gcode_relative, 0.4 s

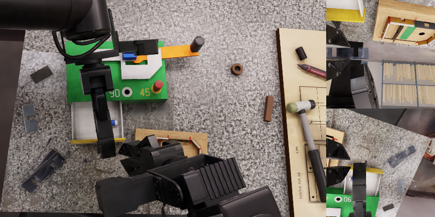R 250 17 114, 15 39 -91, 82 47 33, 12. L 253 58 84, -81 -47 -34, -29 -17 94, 22. Camera 142 55 866, 28 -9 -96, 30 -94 18

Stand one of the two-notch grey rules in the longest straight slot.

T1 G91 G1 X2.6 Y2.9 Z-11.2 A0.0 B0.0 C0.0 S13.0
T2 G91 G1 X0.0 Y0.0 Z0.0 A0.0 B0.0 C0.0 S10.9
